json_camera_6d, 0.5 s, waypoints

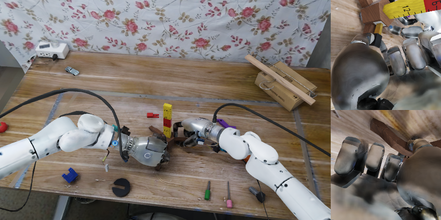R 41 116 984, -70 50 51, 14 79 -59, 11, tips 34 -148 240, 32 -169 241, 29 -143 144, 51 -138 138, 63 -148 117. L -14 148 926, 36 -9 93, 91 23 -33, 12, tips -38 158 226, -40 182 227, -14 157 133, 6 159 130, 23 168 117. Camera 891, 0 -60 -80
{"right": {"position": [0.041, 0.116, 0.984], "rotation": [0.700, 0.342, 0.627, 0.142, 0.793, -0.592], "gripper": 0.011, "thumb": [0.034, -0.148, 0.240], "index": [0.032, -0.169, 0.241], "middle": [0.029, -0.143, 0.144], "ring": [0.051, -0.138, 0.138], "little": [0.063, -0.148, 0.117]}, "left": {"position": [-0.014, 0.148, 0.926], "rotation": [0.186, -0.968, -0.170, 0.913, 0.234, -0.334], "gripper": 0.012, "thumb": [-0.038, 0.158, 0.226], "index": [-0.040, 0.182, 0.227], "middle": [-0.014, 0.157, 0.133], "ring": [0.006, 0.159, 0.130], "little": [0.023, 0.168, 0.117]}}

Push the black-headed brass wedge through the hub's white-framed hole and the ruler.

{"right": {"position": [0.042, 0.118, 0.985], "rotation": [0.700, 0.344, 0.626, 0.141, 0.793, -0.593], "gripper": 0.000, "thumb": [0.034, -0.148, 0.240], "index": [0.032, -0.169, 0.241], "middle": [0.029, -0.143, 0.144], "ring": [0.051, -0.138, 0.138], "little": [0.063, -0.148, 0.117]}, "left": {"position": [-0.009, 0.136, 0.932], "rotation": [0.199, -0.964, -0.173, 0.911, 0.248, -0.331], "gripper": 0.000, "thumb": [-0.039, 0.158, 0.226], "index": [-0.039, 0.181, 0.227], "middle": [-0.014, 0.157, 0.133], "ring": [0.006, 0.159, 0.130], "little": [0.023, 0.168, 0.117]}}
